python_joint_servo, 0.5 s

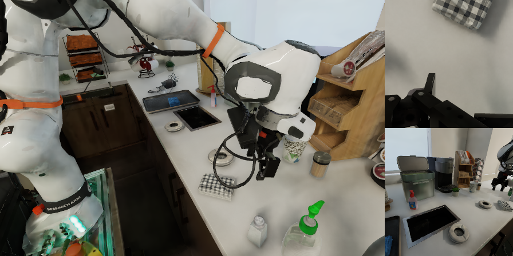R joints -1 19 -27 -111 19 119 -16, 524 -225 89, -9 18 -98, 39 91 13, 88. Camera 202 -547 484, 34 80 -49, 90 -43 -9
arm.servo_j([-0.021, 0.338, -0.468, -1.944, 0.323, 2.084, -0.281])
arm.gripper.move(0.088)

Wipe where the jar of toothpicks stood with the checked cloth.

arm.servo_j([0.059, 0.171, -0.512, -2.185, 0.229, 2.146, 0.070])
